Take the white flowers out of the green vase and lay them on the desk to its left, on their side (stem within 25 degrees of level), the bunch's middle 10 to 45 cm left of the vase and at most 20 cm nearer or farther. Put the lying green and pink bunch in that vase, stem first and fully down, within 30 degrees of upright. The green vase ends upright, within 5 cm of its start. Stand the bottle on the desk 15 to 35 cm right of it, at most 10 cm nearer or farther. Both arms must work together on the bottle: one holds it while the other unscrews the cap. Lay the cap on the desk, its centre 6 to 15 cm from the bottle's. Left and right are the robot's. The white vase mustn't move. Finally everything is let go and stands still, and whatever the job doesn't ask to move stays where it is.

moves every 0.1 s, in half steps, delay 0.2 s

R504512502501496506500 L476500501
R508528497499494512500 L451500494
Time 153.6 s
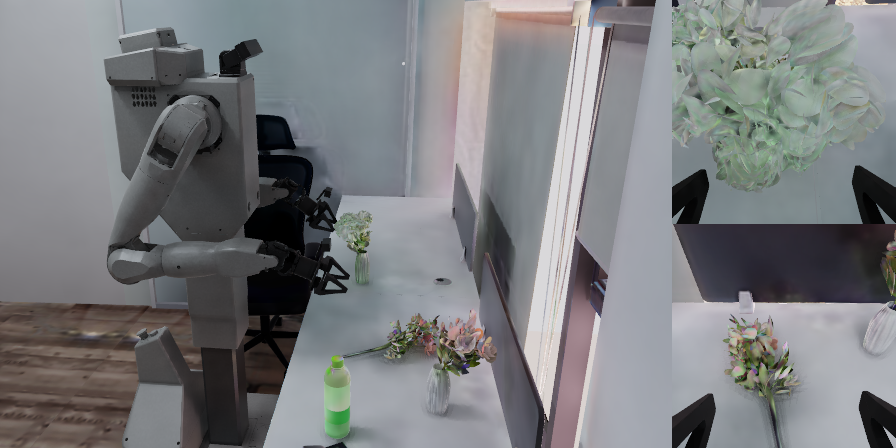C520 R506681631593536491490501401089e349671653 L499683755579561492488502401089e346662769

R512536497498492516490 L425504497498502502489
R516542496498492518490 L415506498498502502489
R514542496498490520494 L417504498498502502493
R518550500499488524493 L428510506497510492493
R520558498497486529493 L438514517494518483494
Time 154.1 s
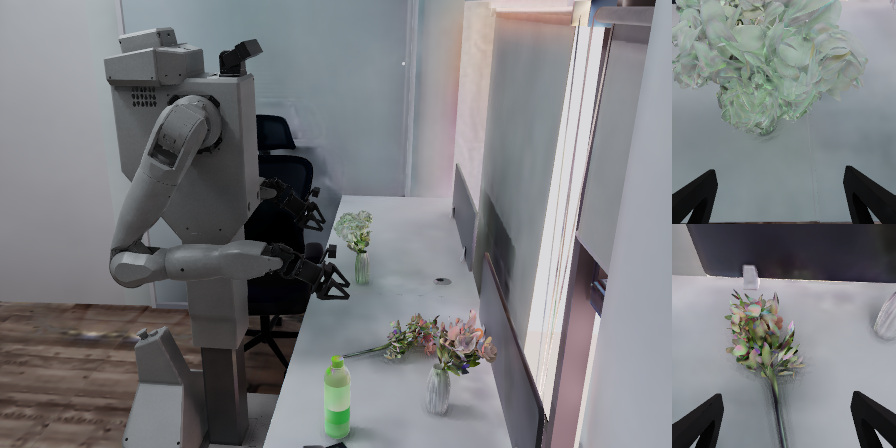C520 R508689633587549497497500400079e354673648 L485683755579560491487502401078e335652772

R524564495495484529488 L469522530493522479495
R524560495497484529492 L498534532496524480500
R521558493497486529489 L525526527493526475500
R523554491497488527494 L533516526493526473500e532526529
R519538494496490519494 L533518528493526473500e536534514
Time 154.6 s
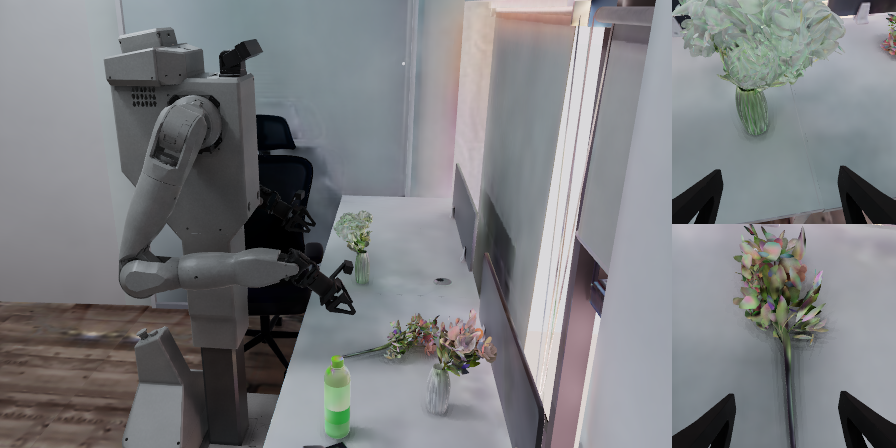C520 R511705634571570508510500401061e363675637 L480687761587542472469501405071e327641782

R515526490497494512500e533500454 L534520530491522475500
R509512491499498506500e516498468 L533520528491522475500
R505504489 L535518526493524473500
R505502487 L538518532495524472500e562548517
R503502490 L538518532493524473500e568552510
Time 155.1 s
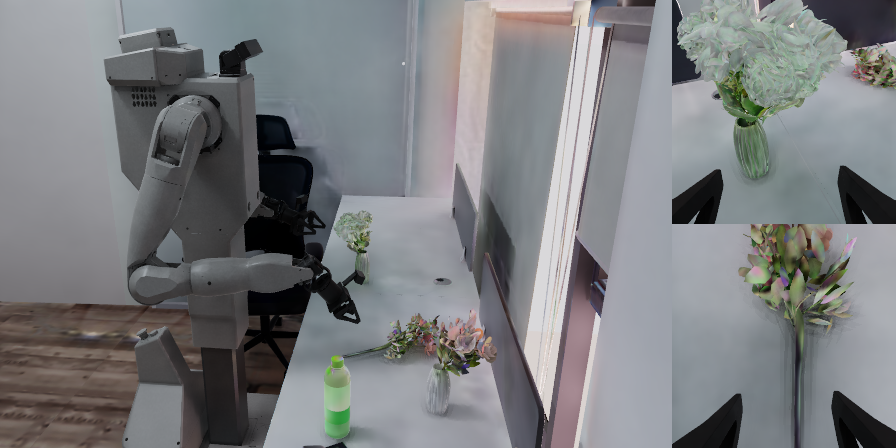C520 R513711635563577512517502401055e370676628 L487691768586518451450505414071e337649789

R503502492 L540514534491522471500
R503502494 L538518530491524473500
R502500496 L538518530495524472500
L542516529493524473500e590538532
Re500496484 L541520509494518481500
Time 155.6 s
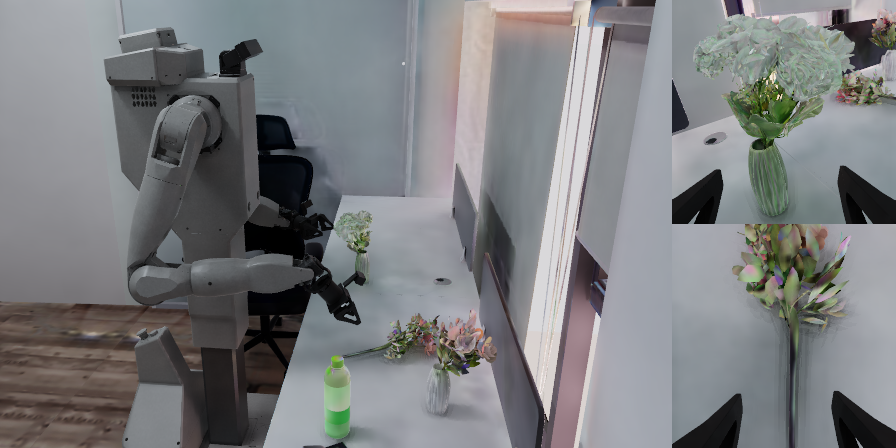C520 R513711635563577511516501401055e371676627 L495695777575495434435515425071e353658796

Re500496482 L542522497497510488500
L534518484497508490500
L524516485497508492500e542528477
L517514494498504496500e529524470
L515508488
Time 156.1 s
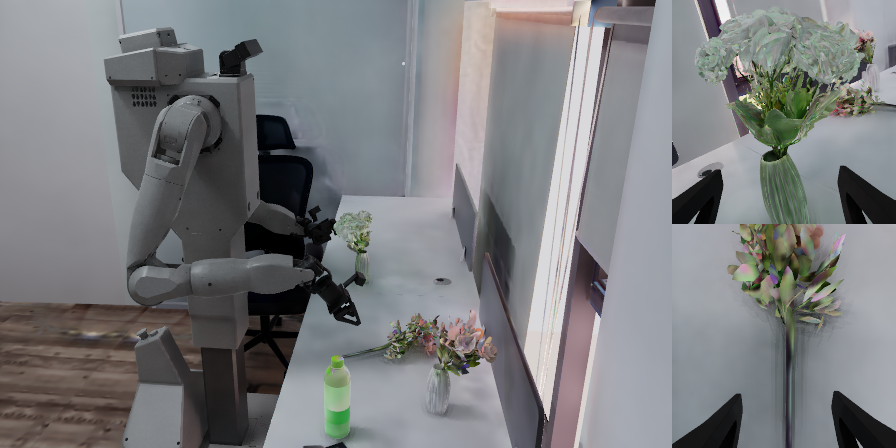C520 R513711634563577510516501401055e371675626 L502701777565485425428522434071e368665798

L512506484
Re500496482 L510506485
Re500494480 L510508485e512516468
L511506487e514518464
L510506481
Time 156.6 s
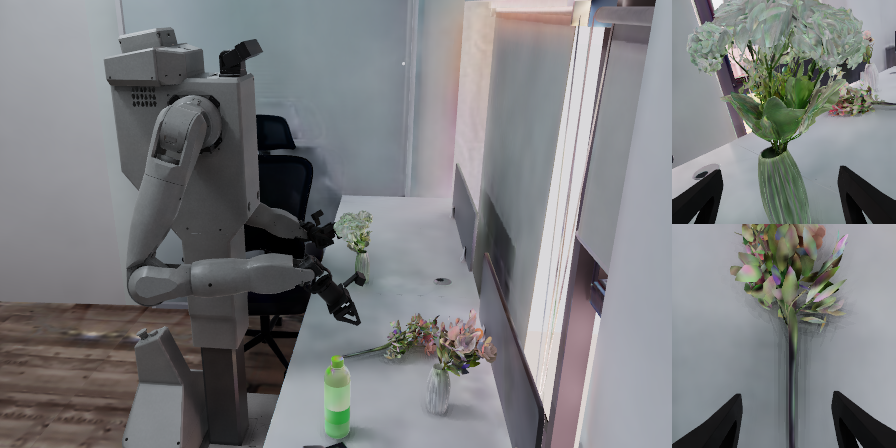C520 R513711635563577512516502401055e371675625 L504703776565484425429523434071e372668794

L507502487
L501502494
hold
L502498496
L502498496
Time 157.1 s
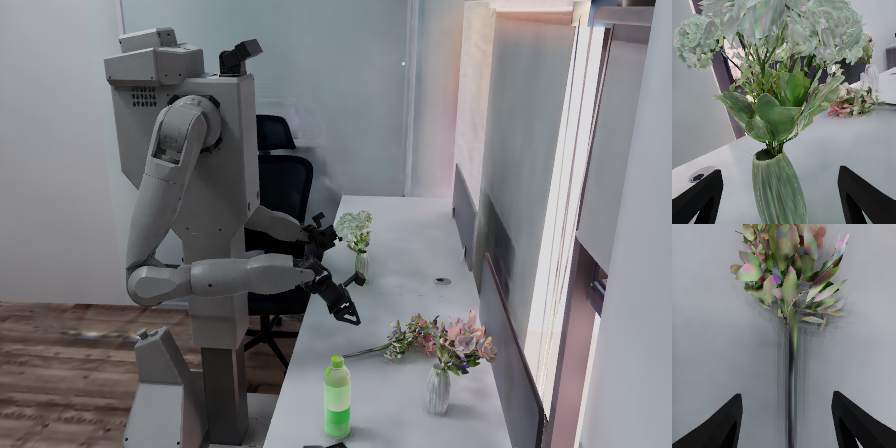C520 R513711635563577511516501401055e371675624 L505704774565483426429522433071e373670790

L502498496
L502498496
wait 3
R514518498499500506500 L517498488
R528536499497500512500 L535496476498500500500
R542552497496502517500 L552492462496500498500
R547552490494500519500 L559492451494502497500
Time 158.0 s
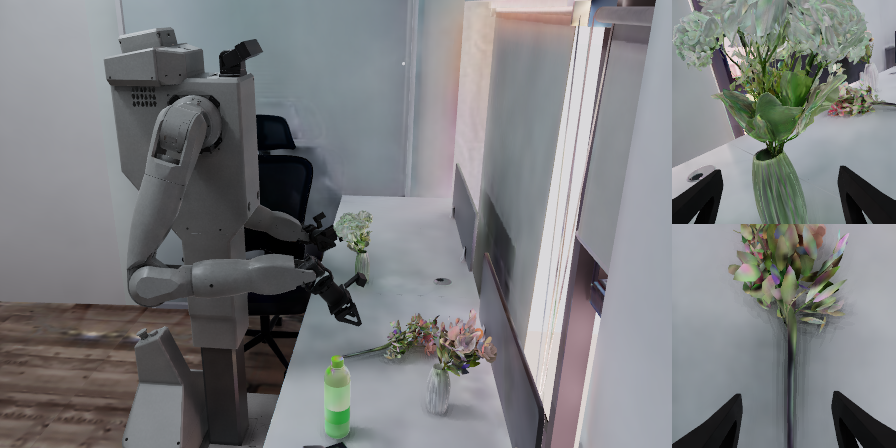C520 R515715635560579511515502401055e375674620 L508703773565483426429522433071e376671788

R543544475492500517500 L547496454e543524457
R548544478494500515500e589474431 L538498463e533520456
R548546482494502515500 L530500464
R543542493495502513500 L525502473496498500500
R528522499499502508500 L515502488
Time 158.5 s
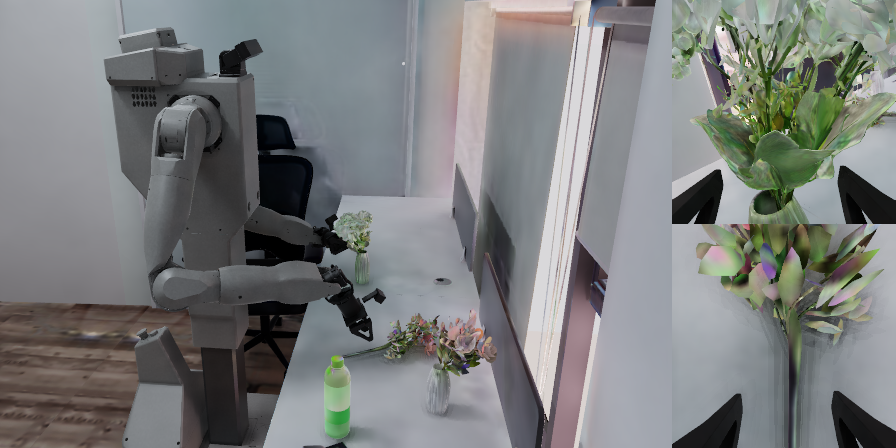C520 R525728634547588508515500401055e393670604 L519702762563480425428521433071e384675782

R521518504e540486479 L513502486
R520522502498500504500e540484477 L516502484
R518526496497500506500 L516502480
R520514486 L512500482e513508476
R518508496e528486483 L507500491e508506479
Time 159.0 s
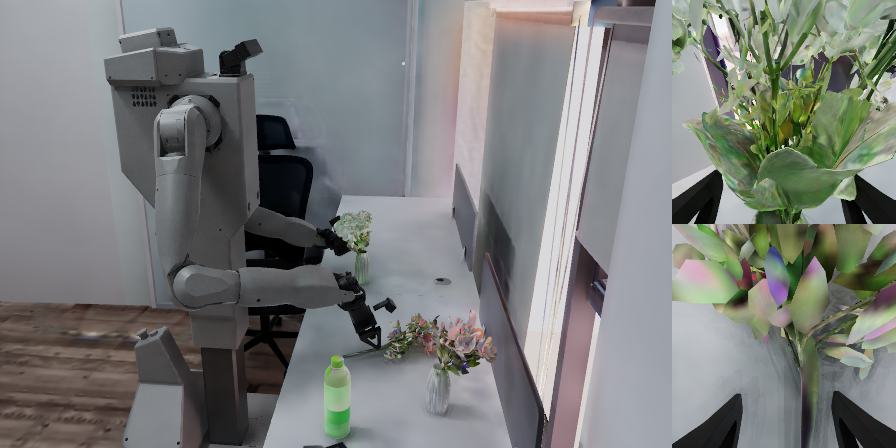C520 R529735637542590508515502401055e404668601 L523702760564480426429520433071e387677779

R510512503e527482475 L501502492
R510512503
R516508486 L498504502
R513510492 L498504502
R508510501e524482477 L498504502
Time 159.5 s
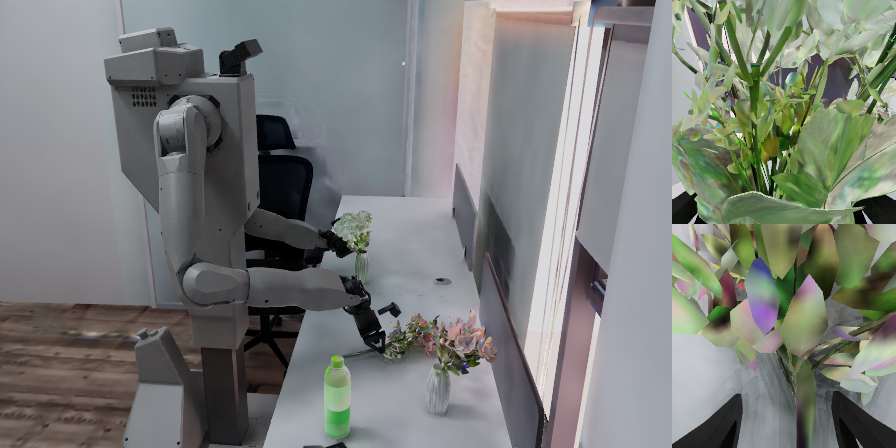C520 R533738636542591506514500401055e410666598 L524702757564479426429519433071e388677776

R502508504500498500460e518482478 L498502502500500500460
R502500496500498500460 L500502502500500500460e503502490
R510492481498502498460 L500500500500500500460e503502490
R499502494500500502479 L502498500500500498463
R496504502500500502491 L502498496500500498478
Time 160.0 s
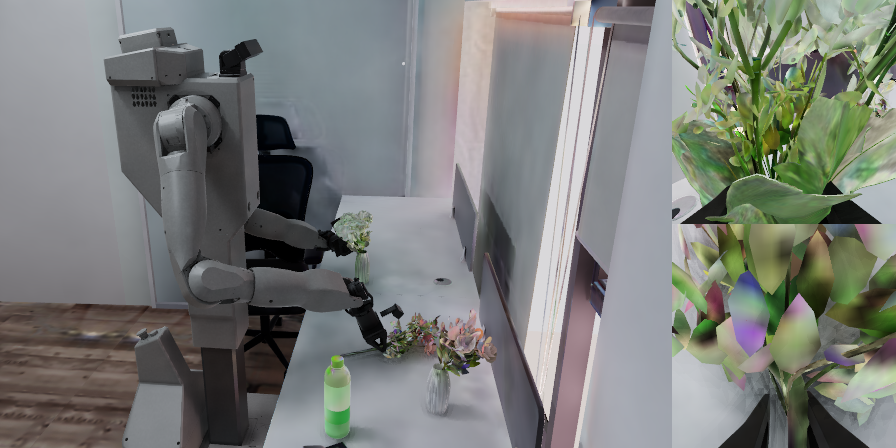C520 R534738636542590507514501401010e412664596 L523703758564480426429520433022e389677776

R498502502500500500491 L502498500500500500491
R498502502500500500491 L500500500500500500491
L500500498500500500491
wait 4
L496480498
L494460497
L489436495
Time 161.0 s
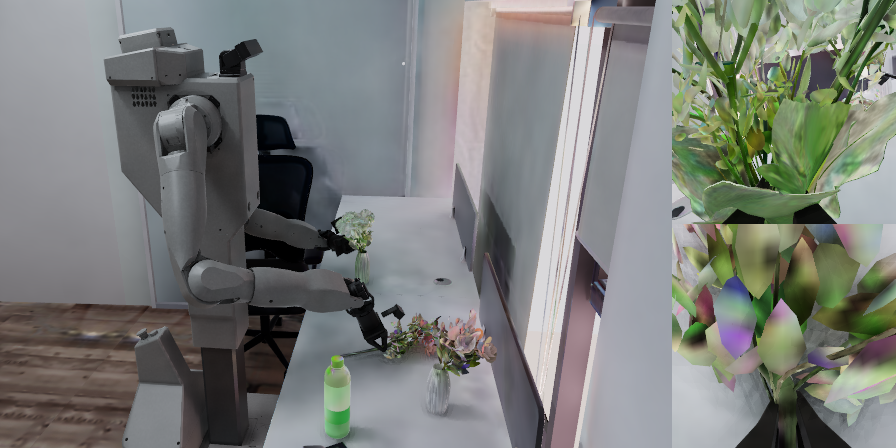C520 R534738636542590507514501401010e413663595 L524702758564480426429520433009e388677776

Re515480474 L483432496
Re521476469 L482438500
R498486498 L484436500
R498476496502498500491 L484432498
R497470506e506474465 L483424496
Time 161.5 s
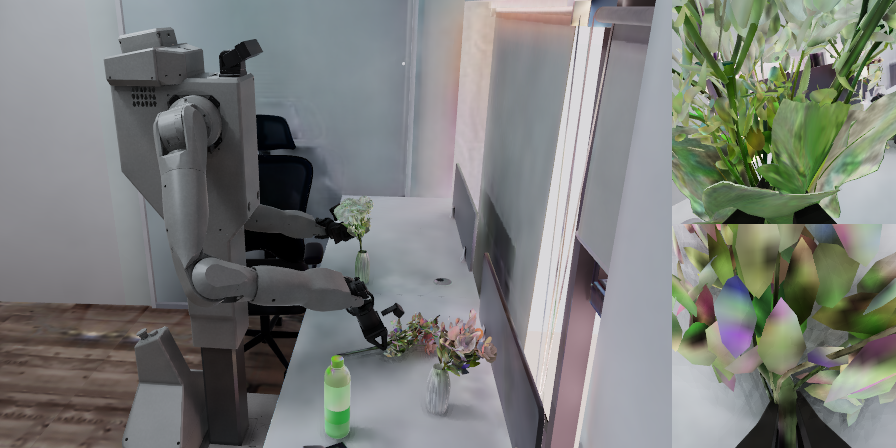C520 R534738636542591507514501401009e415661592 L521686756564480426428520433009e382676776

R497478508e512472464 L488454497
R503448512507492491491 L486440498
R510410519514488482491 L484414498
R508400531518486480491 L492422517505498505491
R503418530516490482491 L506454538509496511491
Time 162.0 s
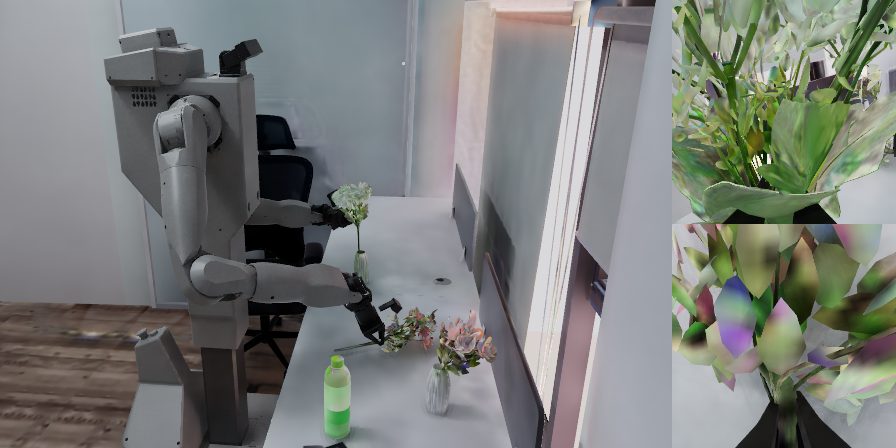C520 R533728640544588515521506402009e414656586 L519670755564481426428518433009e378675779

R494436539515488486491e501462458 L518484554512496517491
R491464529509492493491e508466465 L512488535509498509491
R495464541511492493491 L516500534509498511491
R507448545515492486491 L524518550510494517491
R503442558516488484491 L529524561512494521491
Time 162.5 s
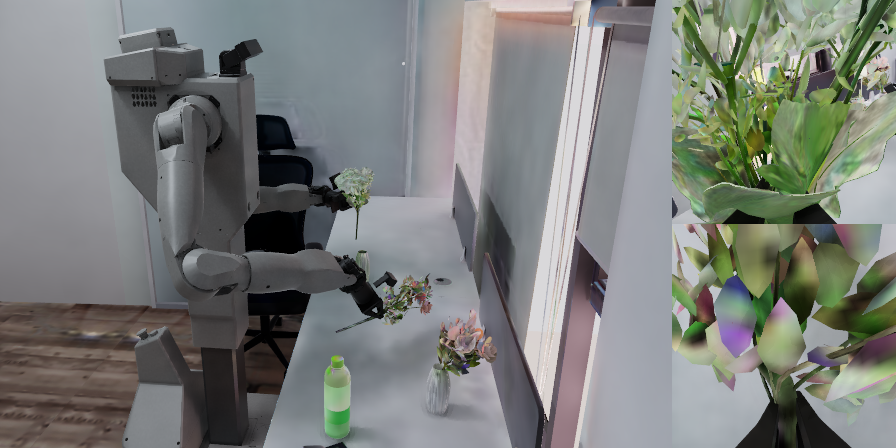C520 R533715647551581528530513406009e413650578 L521663765568492427429517432009e378672787

R497464543511492491491 L521512544509496511491e515490545
R497470541511494491491 L524510548511496511491e517488546
R498464555513490488491 L526518553512496517491
R496458567516488486491 L531522563512494521491
R496470551513492490491 L521512546510496513491
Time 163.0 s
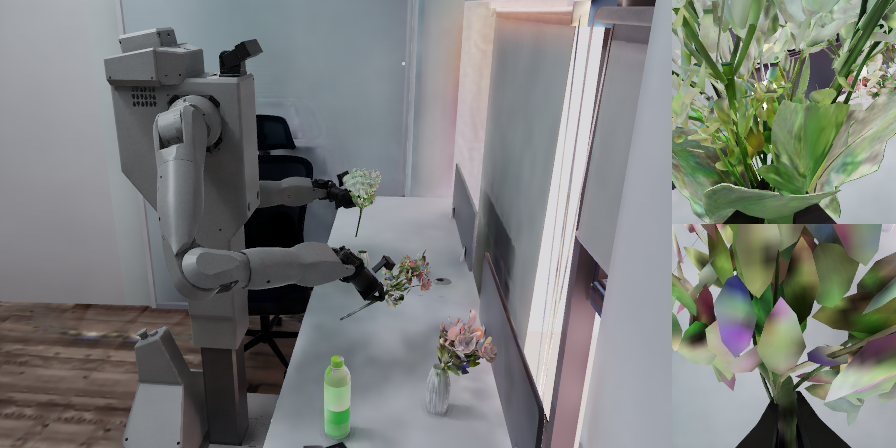C520 R534704657557572540539519410009e413649577 L527669775571508430429512430009e381670795

R498472549511492491491 L521510544509496511491
R497466559513490488491 L524520548512496517491
R495456575518488486491 L531526559514494520491
R497468557513492490491 L521516542510496513491
R496474555511492493491 L520512536509498511491
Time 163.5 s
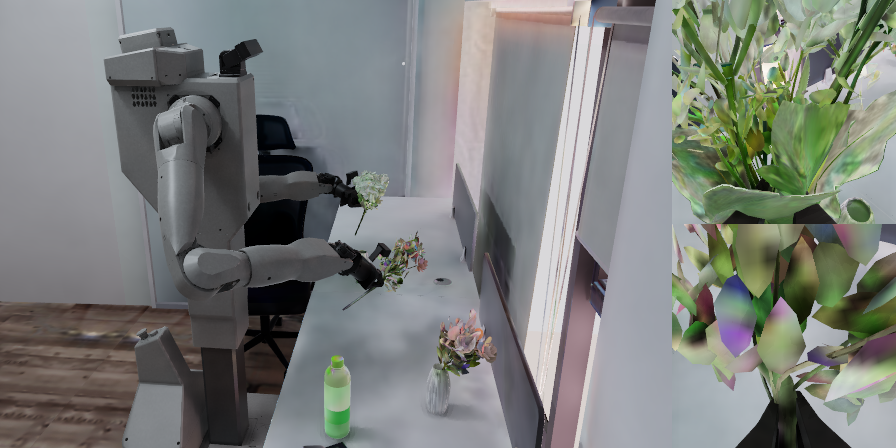C520 R534696670560561552549523416009e414650578 L533675788571526434431508428009e387668804

R497470563515490490491 L519524540512496515491
R497460577518488486491 L524532552514494520491
R497472557513492490491 L516518536510496513491
R495476557513492492491 L517518528509496511491
R495472565515490490491 L515532528510496515491
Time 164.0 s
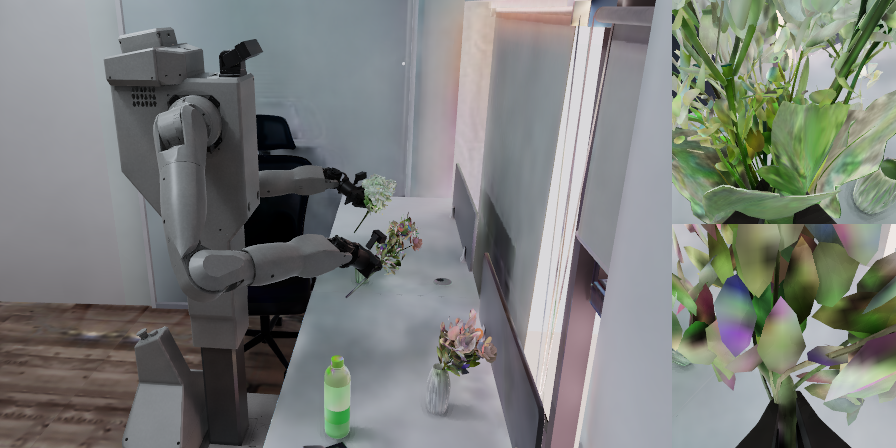C520 R533689683560550562558526423009e416653582 L538680799569541441433506426009e393665811

R497468577516488486491e512522533 L518542532512494521491
R499476557513492490492e509518525 L513526529510496513491
R493482561515492492491 L513522523509496511491
R492484567515490492491 L510536519512496517491
R494482573515490490492 L513546525514494520491
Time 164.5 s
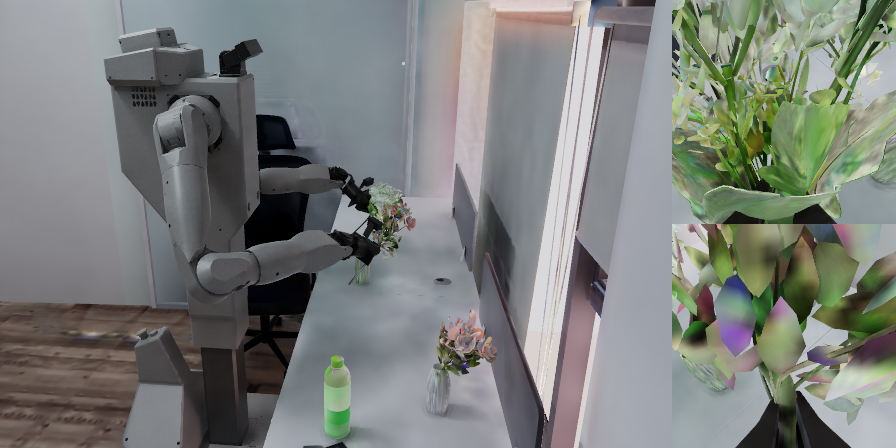C520 R533682698558537572568527432009e418657588 L540687804566553447435504424009e398662816

R495486557513492492491 L510530521510496513491
R495480563515492492492 L510526519507496511491
R498480569515490490492 L508542517510496517491
R499478577517488488492 L510550519514496520491
R500482554513492490492e514516535 L508530517509496511491
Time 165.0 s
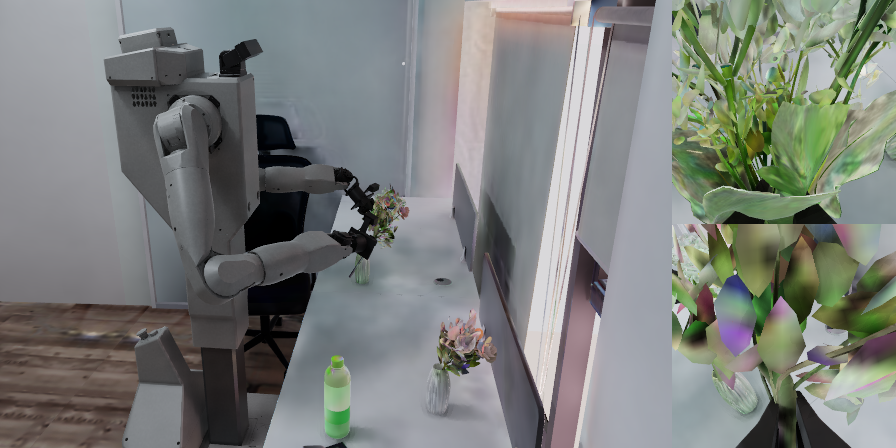C520 R531680711554526580575528440009e421661595 L542698808559567454438501422009e402660819

R495482559513492492492e513518539 L510526517509496511491
R494486569515492490492 L508542515510494517491
R493488581517490490492 L512550521514494520491
R491490561511492495492 L510528515509496511491
R495482559511492493492 L510526519509496511491
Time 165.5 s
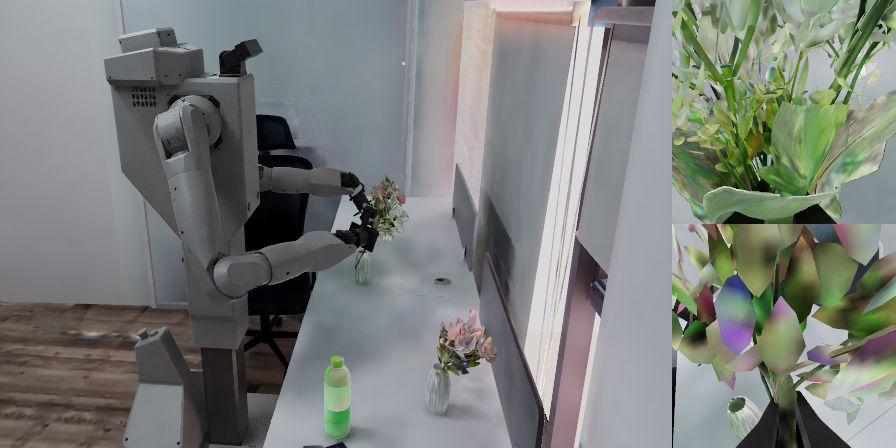C520 R532676725550513586582525449009e424665605 L543710811549579464441500419009e409659821

R499478564515490488492 L508540519510494517491
R503478574516488486491 L513548527514494520491
R501482556513492492492 L512526515509496511491
R491482561513492492492e515510547 L512524515509496511491
R492478569515490490492e516512554 L508536517510494515491
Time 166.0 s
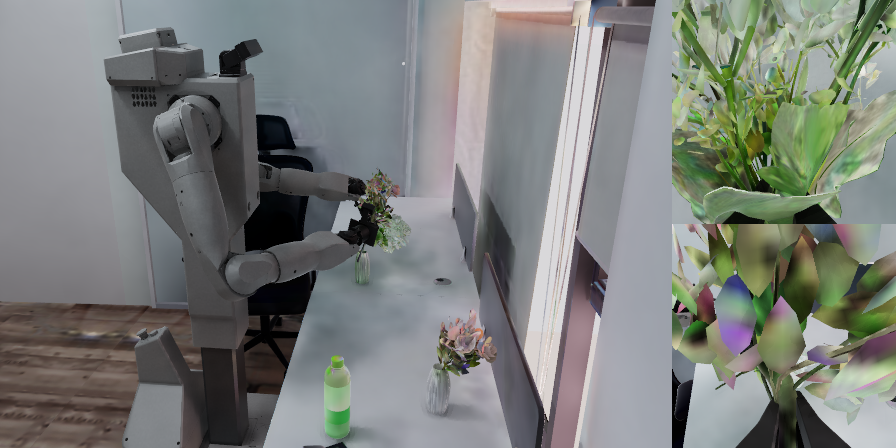C520 R531674740543501590588523458009e429668616 L545720814539588472443499418009e416658822

R497484577517490490492 L513546525512494519491
R495486559513492494492 L512526515507496509491
R490486555511492493492 L509518509504498504491
R496484549511492491492 L503518506502498504492
R503482546511494491492 L501526506
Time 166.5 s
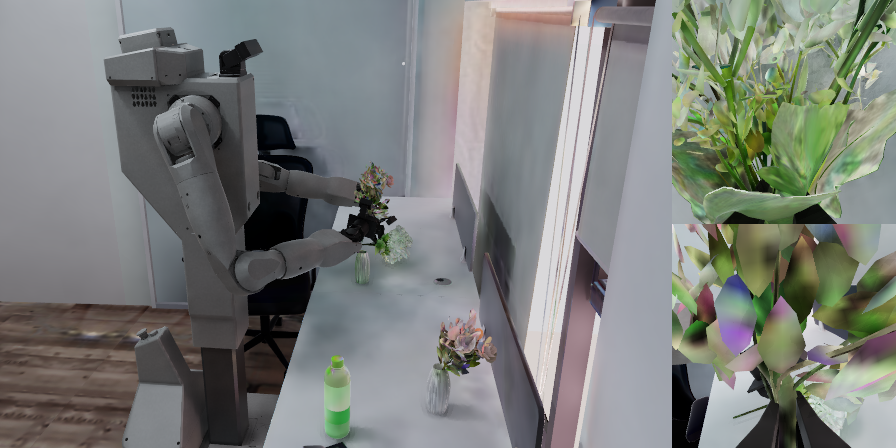C520 R529670754535489593593519468009e432671628 L546728817531593480446499416009e423658821

R503486540509494495492 L505520505502498502492
R496482537509494495492 L502516502
R495486527508496497492 L500512500502500502492
R496490521506498497492 L500512500
R498494518506498497491 L502512500
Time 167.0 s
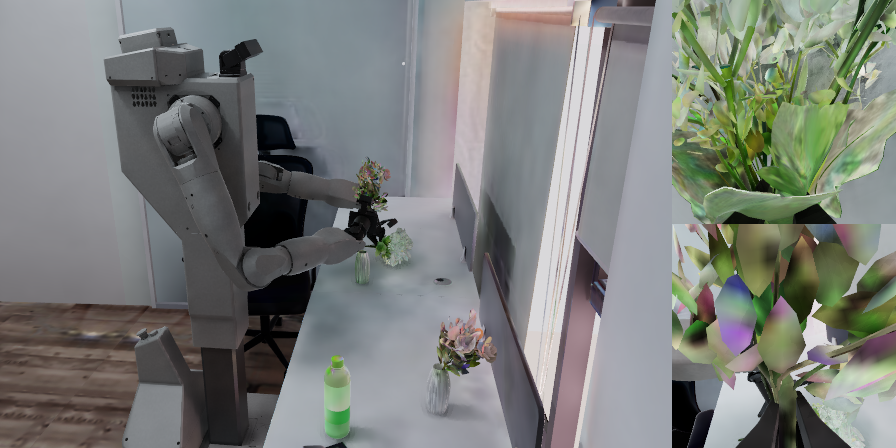C520 R530668761530482594595516472009e435671634 L546732819529594482448500415009e425658820

R496494519506498497492 L502512500
R496490521506496497492 L500514500
R494488521506496497492 L500514500
R498490518506498497492e506498515 L500512500
R497490512 L500506500
